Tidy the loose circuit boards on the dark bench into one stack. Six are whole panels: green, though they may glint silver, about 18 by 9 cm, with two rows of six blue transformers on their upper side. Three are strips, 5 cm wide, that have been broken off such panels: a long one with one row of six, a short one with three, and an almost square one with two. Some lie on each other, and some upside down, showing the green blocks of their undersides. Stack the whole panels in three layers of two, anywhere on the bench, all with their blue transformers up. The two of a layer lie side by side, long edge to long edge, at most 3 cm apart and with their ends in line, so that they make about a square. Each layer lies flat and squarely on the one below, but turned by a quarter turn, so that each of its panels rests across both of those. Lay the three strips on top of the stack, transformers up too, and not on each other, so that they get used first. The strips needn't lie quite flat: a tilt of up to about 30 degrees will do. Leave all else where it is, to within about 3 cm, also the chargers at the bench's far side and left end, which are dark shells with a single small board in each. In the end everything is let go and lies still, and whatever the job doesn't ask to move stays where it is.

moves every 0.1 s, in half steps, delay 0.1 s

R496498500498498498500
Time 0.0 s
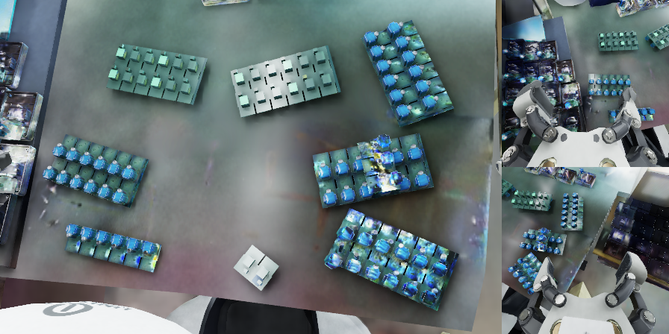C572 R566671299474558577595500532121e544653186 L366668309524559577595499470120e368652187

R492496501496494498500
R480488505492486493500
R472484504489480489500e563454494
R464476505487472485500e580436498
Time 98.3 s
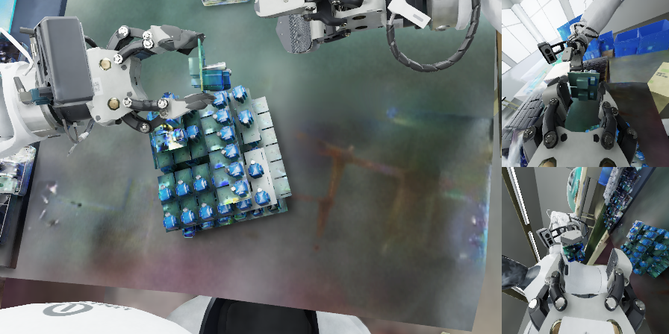C572 R483617318401512501512595530083e569582249 L473614305599501514513536408048e340583269

L496514524499494486490
L495516520499496490490
L495514518499496492490
L495514518498496494490
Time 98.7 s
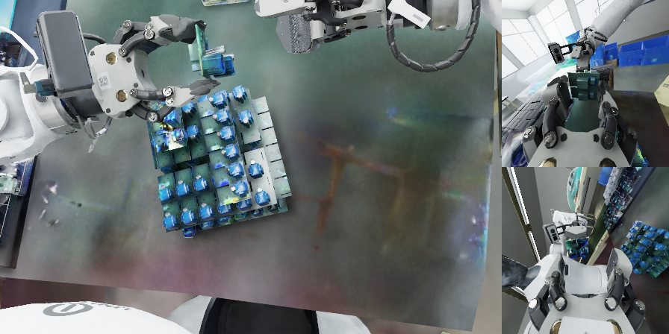C572 R483617318401512501512595530083e569582249 L473615309598489517520533408048e342588271

L495512516498496494490
L495512516500496494490
L497512514500496494490
L495512510
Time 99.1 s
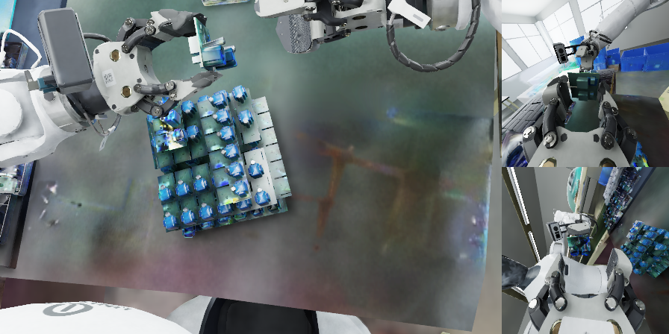C572 R483617318401512501512595530083e569582249 L473615312597483519524531408048e344591273

L496510506
L496508506
L496508504
L496508504
L496508504
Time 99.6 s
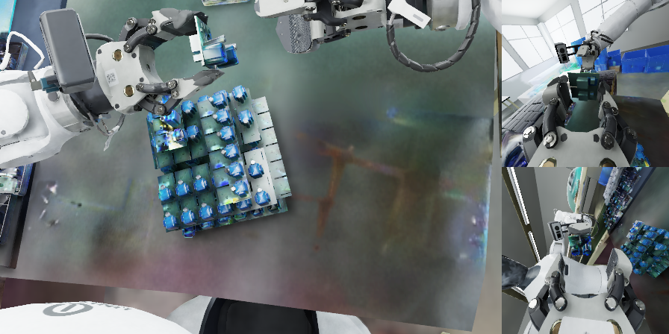C572 R483617318401512501512595530083e569582249 L473616312596482520524530408048e344592273

L496506504
L496504502
hold
hold
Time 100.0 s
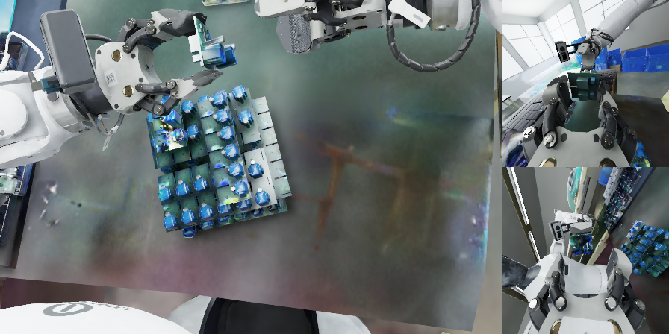C572 R483617318401512501512595530083e569582249 L472617313596483520525531408048e344593273

L500502506498498494490
L501504512499498488490
L501506514499498488490
L501506512499498490490
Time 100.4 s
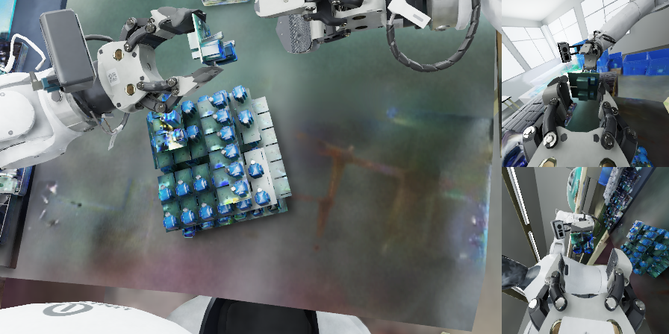C572 R483617318401512501512595530083e569582249 L472617314595478521527529408048e345595273

L501504512499496492490
L501504510499496492490
L501502510499498490490
L499502508498500494490
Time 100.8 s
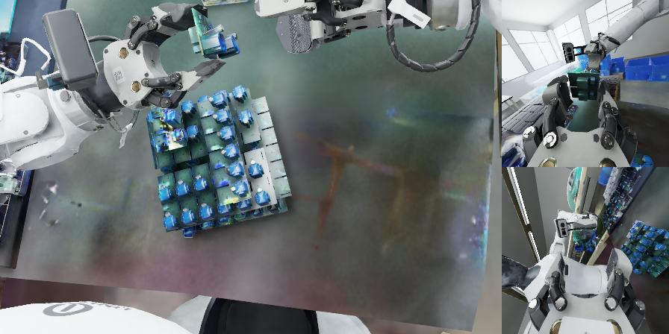C572 R483617318401512501512595530083e569582249 L472618316593472523530526408048e347598274

L500502504
hold
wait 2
R484502493
R471504488502502502500
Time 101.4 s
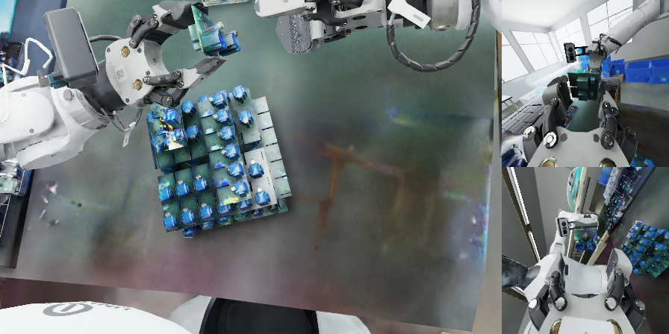C572 R483617319401512501512595530083e569581249 L472618317593471523531526408048e347599275

R461506483
R467506486
R473504488
R477502490
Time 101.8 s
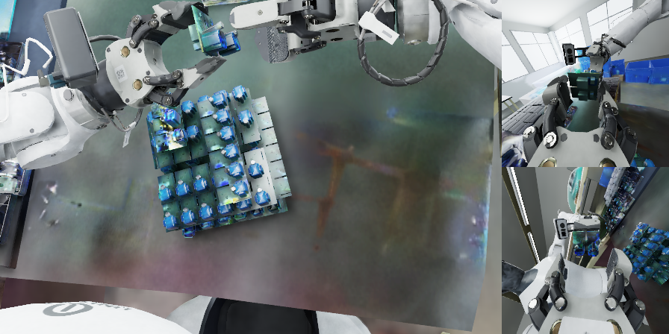C572 R477618316401511502511595531083e569581250 L472618317593471523531525408048e347599275

R481504491
R484504493
R486504495
R486502495
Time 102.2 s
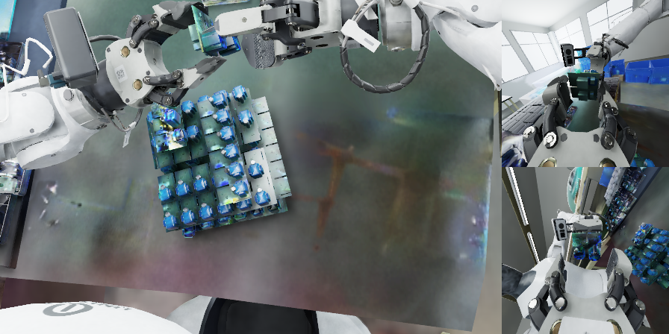C572 R473618315401511502511595531083e569581250 L472618317593471523531525408048e347599275

R486504495
R486504495
R492504495502498500460
R496502496500498500460
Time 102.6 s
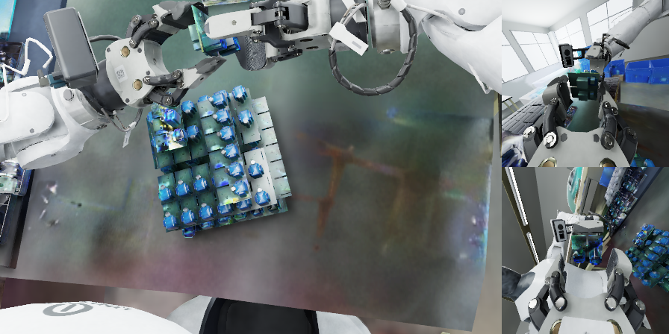C572 R471619315401511502511594531077e568580251 L472618317593471523531525408048e347599275

R500502498500500500460
R500500498500500500460
R500500498500500500460
R500500498500500500460
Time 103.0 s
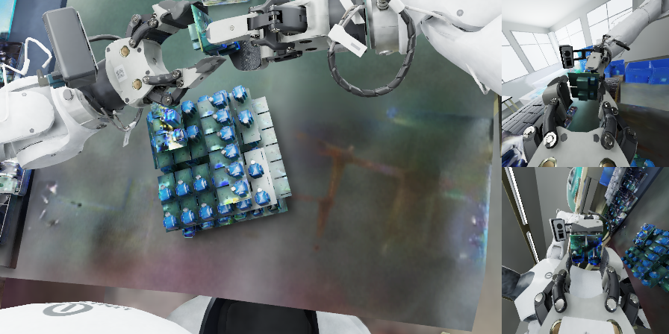C572 R471619315401511501511594531055e568580251 L472618317593470523531525408048e347599275

hold
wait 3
L500502500500498500525
L500502500500498500525
L500500500500500500521
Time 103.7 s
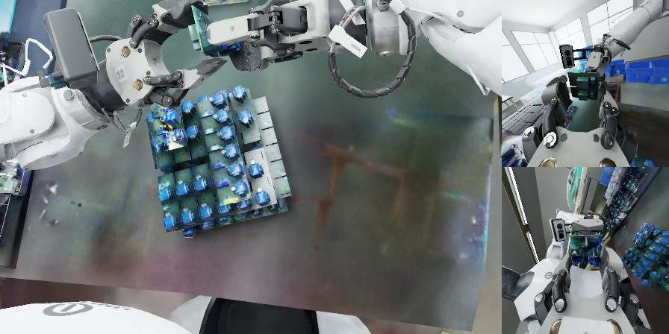C572 R471619314401511501511594531055e568580251 L472618317593471524531526409059e347599275

L500496498500500500505
hold
hold
hold
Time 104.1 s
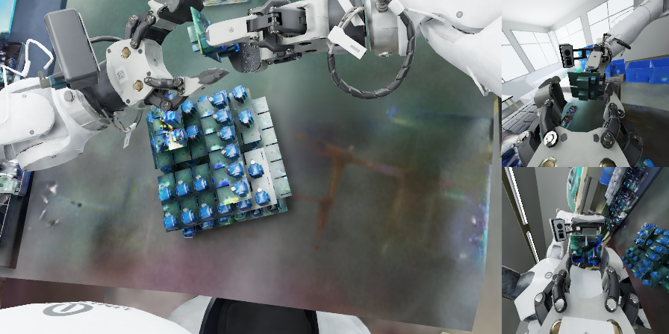C572 R471619314401511501511594531055e568580251 L472618317593471524531525409071e347599275

L490500499
L482502497
L462508493
L449510490498502502500
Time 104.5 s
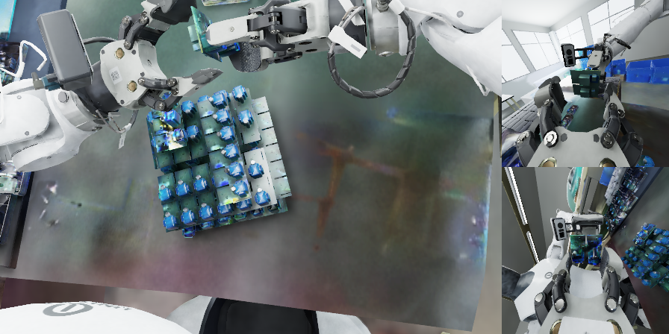C572 R471619314401511501511594531055e568580251 L469618317593471524532526409072e345598273

R498504498502498498490 L440516492495500510500
R496508496504496496490 L438518492493498516500
R489518491511490491490 L444520494488498523500
R485526485515484485490 L450522494486498531500
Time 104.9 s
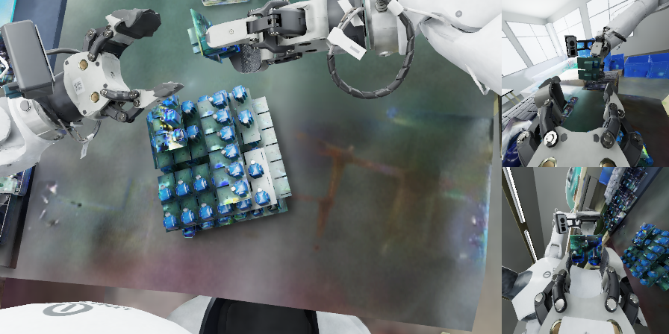C572 R470620314401513500512593534055e567580252 L458622315595480525530524408072e336595266

R481532481519480481490 L456518497488498531500
R479536478524478480490 L456516497486498531500
R477538478524478480490 L456518497486496533500
R477538480522478479490 L456516497488496533500
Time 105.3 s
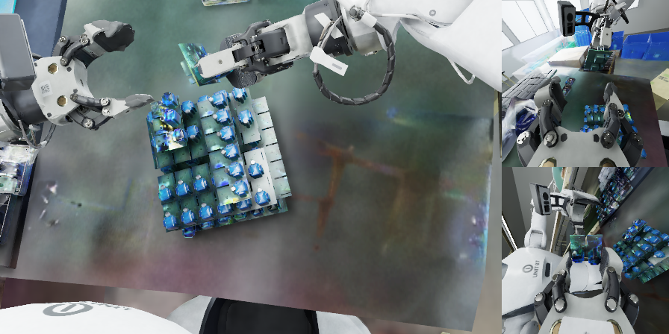C572 R467627310405527488518585550055e563578256 L448628315596506528526520406072e329588256

R477538480524476478490e480500521 L458518497486498531500
R477538478524476478490e483502519 L458518499486498531500
R474534478521478481490 L456518499486498531500
R474536476522476479490 L456516497488498531500
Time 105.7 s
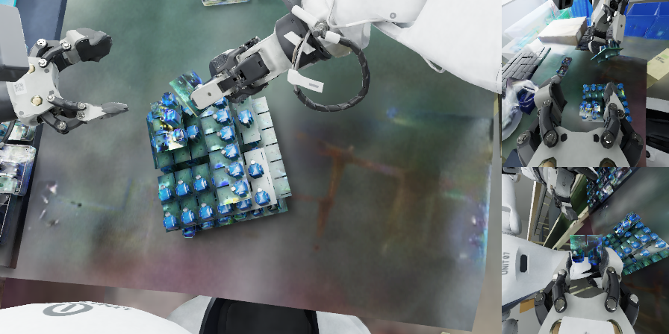C572 R463635306413545480521572566055e559576260 L439633314591532527524515404072e325584249

R474536474524476480490 L458518499488498533500
R474534476524476480490 L458518497486498533500
R476536474524476480490 L458516499486498533500
R476534474524476480490e477496518 L456518501488496531500
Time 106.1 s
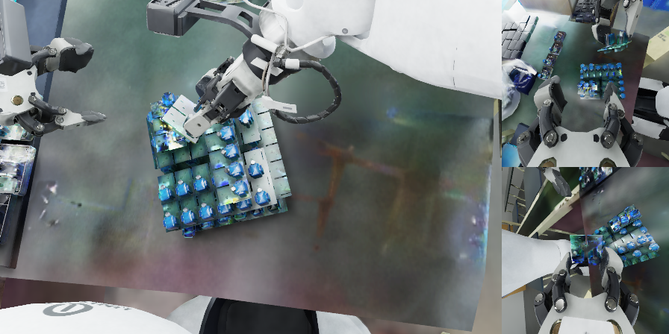C572 R459644302425562475519556581055e554574264 L430638313580556524523509403072e324581246

R476534474524474480490e475496518 L458518501488498531500
R474536472521474481490 L456520499486498533500
R474538472522476479490 L456520501486498533500
R474536472524476480490 L458520501486498533500
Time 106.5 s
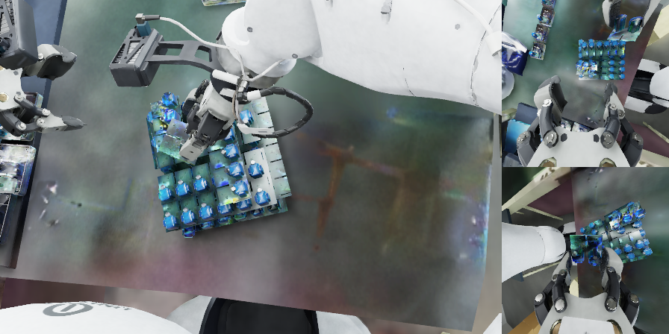C572 R455652298440576475512539591055e548572267 L420643312563575518523504403072e325577247

R474534474524474480490 L462518501488498529500
R476536474522474479490 L466514502490498525500
R476536474524476480490 L476510502493500518500
R476536472524476480490 L486506503495500512500
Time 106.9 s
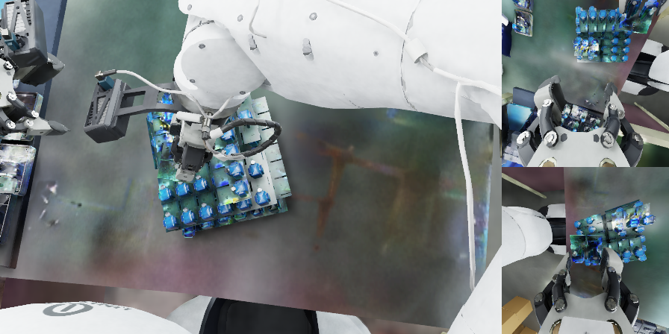C572 R451659294457588481501521598055e539569271 L413646312547587512524500403072e328574251

R478534472521476481490 L492504501498500506500
R480528476517480483490
R485522481513484487490
R491512489507490492490
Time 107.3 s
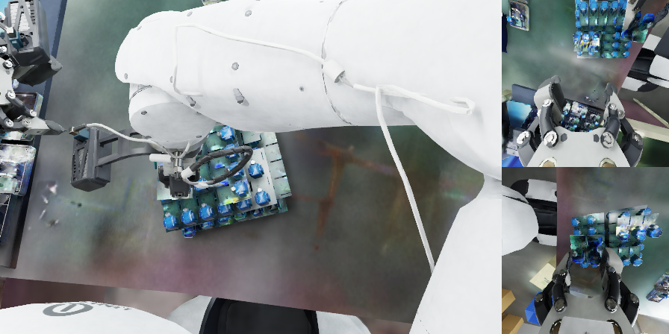C572 R447666290471595489488508599055e529566274 L411647312544589510524499403072e329573252

R493510489506492494490
R493512491509492493490
R491512487507490492490
R493510491506492494490
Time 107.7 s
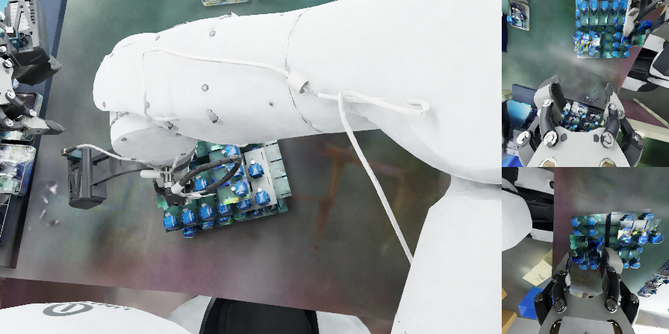C572 R445668288476597492483504599055e524565275 L411647312544589510524499403072e329573252

R494508494506494496490
R497506492504494496490
R495506492504494496490
R494508494504494494490
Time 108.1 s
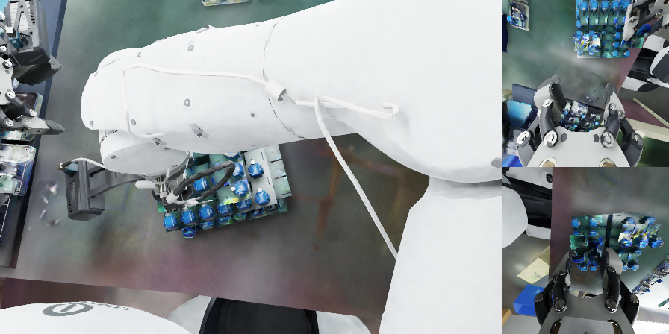C572 R445670287479598495479500598055e521565275 L411647312544589510524499403072e329573252

R494506494504494496490
R496504498
hold
R498500496
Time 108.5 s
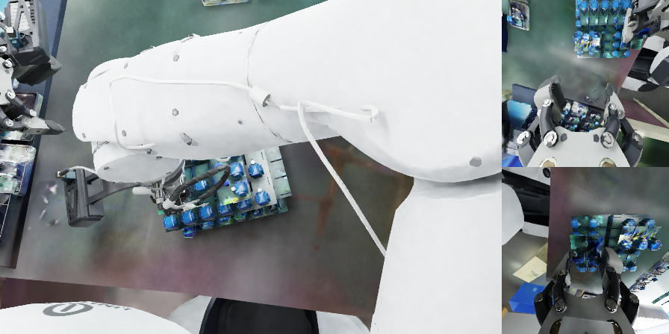C572 R444671287482598497477498597055e519565275 L411647312544589510524499403072e329573252

R498500496
R498500496
hold
hold
hold
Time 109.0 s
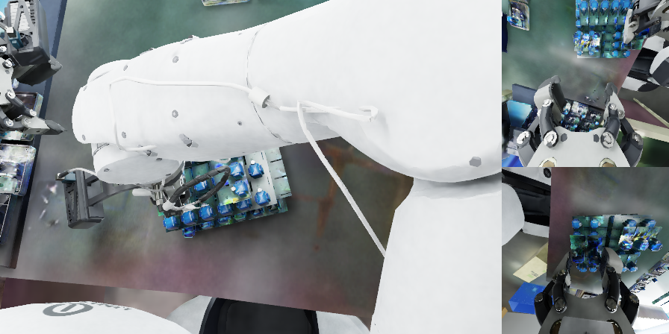C572 R444671286481598497477499597055e519565275 L411647312544589510524499403072e329573252

hold
R498508500
R496514500
R496530498498498500490
R498542500
R500544500
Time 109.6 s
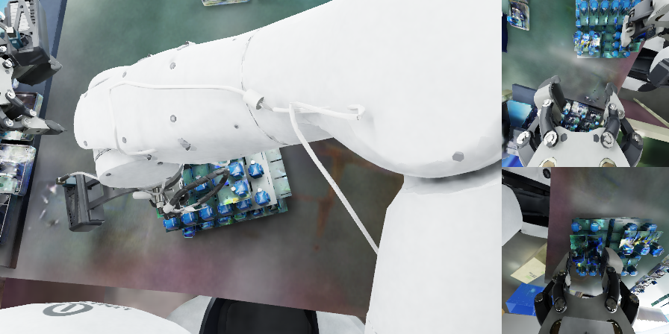C572 R443674286481598497475498597055e518567276 L411647312544589510524499403072e329573252

R502540500
R504528500
R504518500
R502510502500500498516
